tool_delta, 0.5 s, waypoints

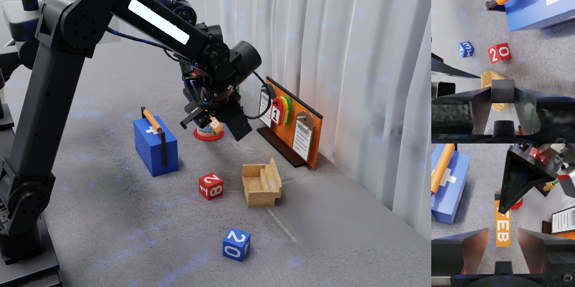R -12 452 867, -10 72 68, 75 -39 53, 39. L -35 468 913, 21 69 -70, -10 72 68, 24. Camera 611, 0 53 85, 100 0 0

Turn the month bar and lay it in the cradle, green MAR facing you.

R501500525501500503502 L500500500500500500490
